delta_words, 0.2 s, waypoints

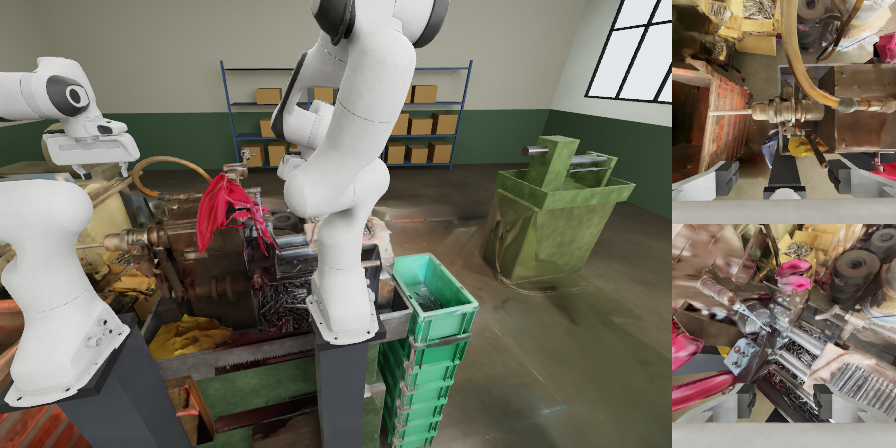R -129 343 910, -35 94 0, 64 23 73, 50. L -667 250 771, 0 100 -1, 98 0 22, 78. Camera 570, 0 47 88, 100 0 0

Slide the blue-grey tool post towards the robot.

R left 24 down 31 away 4 tipaway 3 ccw 11 tipleft 7 close 10
